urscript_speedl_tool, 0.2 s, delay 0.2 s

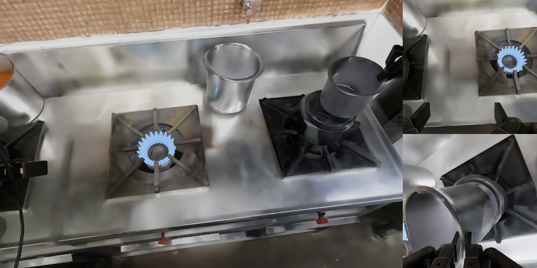R 524 519 507, -37 92 10, 89 39 -25, 12. L -367 472 205, -5 88 47, 100 2 8, 88. Camera 855, 0 85 52, 100 0 0

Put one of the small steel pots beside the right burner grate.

speedl(in_tool([0.000, 0.000, 0.000, 0.00, 0.00, 0.00]), a=5) # right
rq_move(254) # right
speedl(in_tool([0.000, 0.000, 0.000, 0.00, 0.00, 0.00]), a=5) # left
rq_move(0) # left
